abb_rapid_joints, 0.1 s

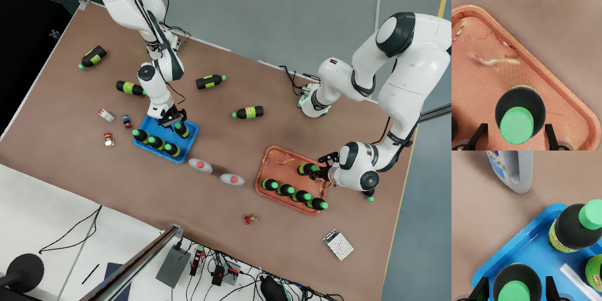R joints 13 3 24 -137 1 162 -9, 458 -156 186, 27 25 -93, 72 -70 2, 61. L joints -18 -9 29 -143 -1 127 149, 412 595 178, -13 -11 -98, -68 74 1, 60. Camera 647 178 1193, -16 -5 -99, -36 93 1
T_ROB_R: MoveAbsJ [13.3,3.1,24.5,-137.4,1.5,161.7,-9.3], vmax, fine, tool0;
T_ROB_R: g_MoveTo 60.5;
T_ROB_L: MoveAbsJ [-17.7,-9.4,28.8,-142.7,-1.1,127.1,148.9], vmax, fine, tool0;
T_ROB_L: g_MoveTo 59.8;

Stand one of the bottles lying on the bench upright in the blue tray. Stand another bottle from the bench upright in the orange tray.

T_ROB_R: MoveAbsJ [13.0,0.3,24.8,-137.3,5.0,157.9,-12.6], vmax, fine, tool0;
T_ROB_R: g_MoveTo 60.3;
T_ROB_L: MoveAbsJ [-17.2,-14.5,27.3,-142.4,1.2,123.2,144.7], vmax, fine, tool0;
T_ROB_L: g_MoveTo 59.5;
